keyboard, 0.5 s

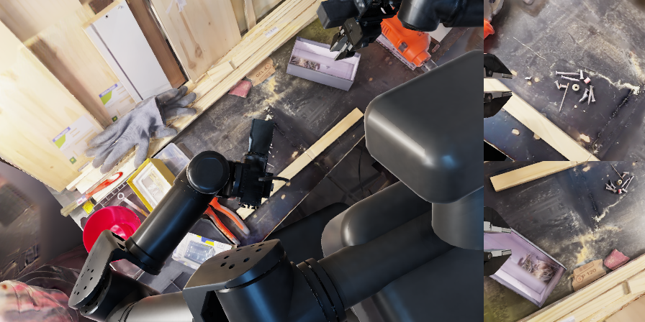R 239 811 507, -25 97 -8, -31 0 95, 20. L 27 880 186, 3 99 16, 98 0 -18, 15. Camera 956, 0 96 27, 100 0 0

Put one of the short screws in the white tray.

R> x1 L> a7 f30 w10 k7 q2 j1
